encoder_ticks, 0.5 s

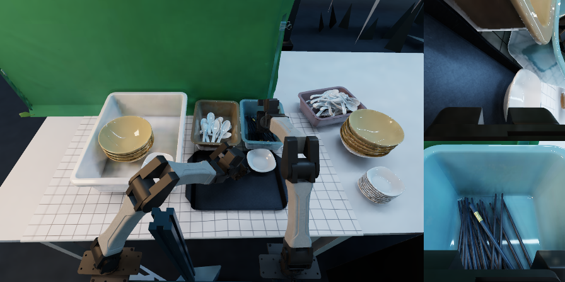R joints 3 136 110 -21 3 4, 588 -280 36, 68 -2 -73, -4 -100 0, 28. L joints -53 134 93 2 -10 -79, 360 -194 22, 60 -50 -62, 24 -63 74, 4. Camera -129 -35 832, 63 0 -78, 2 -100 1
2079,3590,3295,1805,2084,2090,28,1444,3574,3101,2073,1929,1150,4

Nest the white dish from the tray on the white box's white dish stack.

2065,3479,3317,1679,2074,2080,32,1438,3539,3082,2063,1917,1148,0
